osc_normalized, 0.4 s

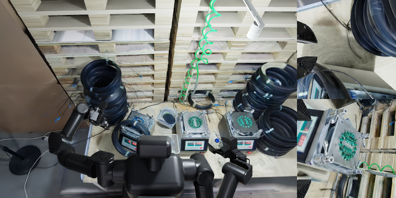R 264 -439 331, 75 31 -58, 37 -93 -2, 105. L 401 347 288, 13 -10 -99, -27 -96 6, 25. Camera -197 29 1518, 57 -1 -82, -1 -100 0

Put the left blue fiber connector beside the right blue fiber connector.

[0.000, 0.000, 0.000, 0.000, 0.000, 0.000, -1.00, 0.164, -0.208, 0.102, 0.028, 0.037, 0.099, 0.62]
